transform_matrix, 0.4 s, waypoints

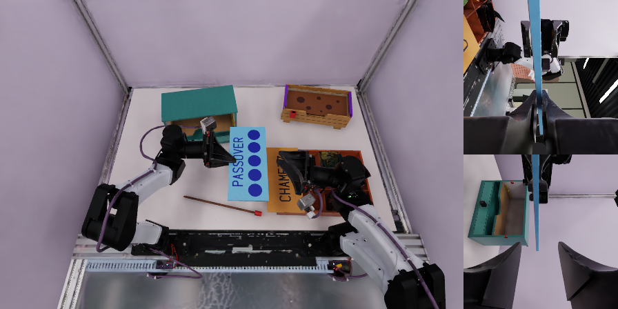R 207 -103 265, 16 99 0, -1 0 100, 53. L 212 48 262, 0 -100 0, 2 0 100, 6. Camera -159 29 954, 49 3 -87, 1 -100 -2
right matrix: -0.986 -0.010 0.164 0.207 0.164 0.002 0.986 -0.103 -0.011 1.000 -0.001 0.265; gripper: 0.053
left matrix: 1.000 0.015 0.003 0.212 0.003 -0.004 -1.000 0.048 -0.015 1.000 -0.004 0.262; gripper: 0.006

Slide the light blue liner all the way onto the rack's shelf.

right matrix: -0.985 0.006 0.172 0.206 0.172 0.000 0.985 -0.057 0.006 1.000 -0.001 0.261; gripper: 0.052
left matrix: 1.000 0.012 0.005 0.213 0.005 -0.003 -1.000 0.048 -0.012 1.000 -0.003 0.262; gripper: 0.000
